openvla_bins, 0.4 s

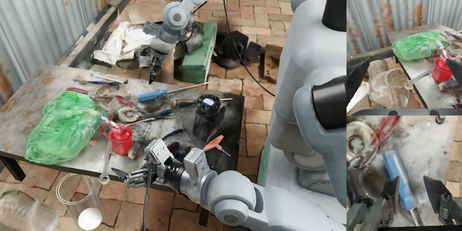R -92 -149 1209, -34 64 69, 3 -72 69, 36. L -121 100 751, -81 -21 55, 56 -57 60, 101. Camera 859, 0 -69 -72

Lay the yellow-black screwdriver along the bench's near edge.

162 140 117 128 120 120 106 128 128 128 128 128 128 255
